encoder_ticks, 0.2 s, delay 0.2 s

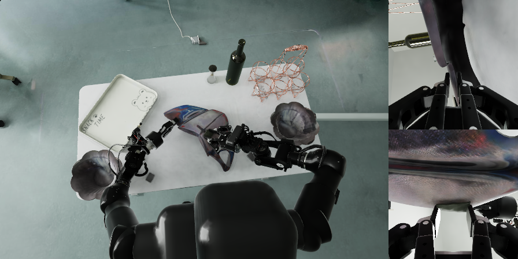R joints 53 -30 -2 91 -108 -4 -6, 388 -31 112, 48 72 -50, -80 59 8, 38. L joints -28 10 -45 -39 70 -26 -35, 477 119 75, 67 -72 -19, -3 22 -97, 14. Camera 74 49 1166, 31 -1 -95, -8 -100 -1
2653,1709,2025,3082,816,2008,1980,38,1728,2167,1535,1607,2846,1751,1650,14

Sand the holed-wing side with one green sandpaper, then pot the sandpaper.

2636,1698,2041,3050,854,1994,1995,0,1729,2168,1542,1609,2852,1750,1662,0
